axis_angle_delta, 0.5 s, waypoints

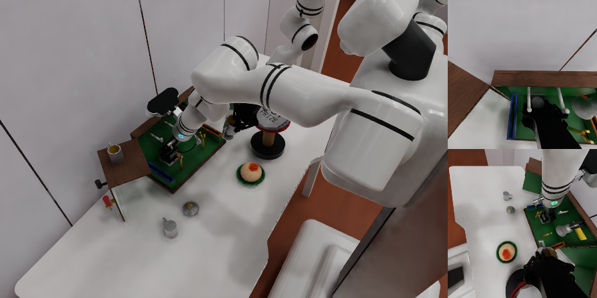R 345 -37 131, 33 28 -90, 90 -37 22, 5. L 509 88 59, 50 -5 -86, -10 -99 0, 44. Camera 6 583 849, 34 -56 -76, -85 -53 0

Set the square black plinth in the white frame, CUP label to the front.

right gripper: 0.0
left position: -0.1 0.1 -0.6; rotation: -0.62 -0.04 -0.78 0.1; gripper: 3.3
